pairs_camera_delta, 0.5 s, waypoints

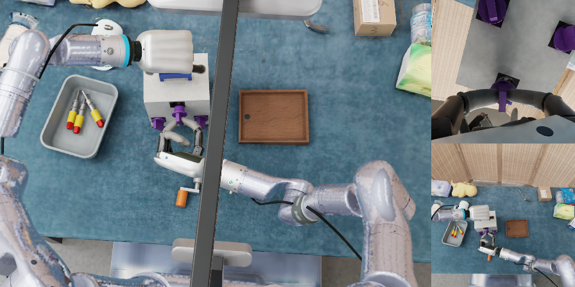R -77 -53 1150, -4 -94 33, -94 15 31, 7, tips 4 104 104, -9 115 135, -17 88 82, -34 80 76, -54 84 76. L -87 -153 1103, -1 16 99, 100 -4 2, 84, tips -7 80 140, 5 154 147, 12 80 78, 30 77 73, 48 81 67. Camera 1221, 0 -30 -95

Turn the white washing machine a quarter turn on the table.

R: position x=-3 y=-2 z=+0 rotation rx=+0.8 ry=+0.2 rz=-0.3 grip=-7 thumb thumb_x=+0 thumb_y=+0 thumb_z=+0 index index_x=+0 index_y=-1 index_z=+0 | L: position x=+1 y=+1 z=+4 grip=+7 thumb thumb_x=+0 thumb_y=+0 thumb_z=+0 index index_x=+0 index_y=+0 index_z=+0 middle middle_x=+0 middle_y=+0 middle_z=+0
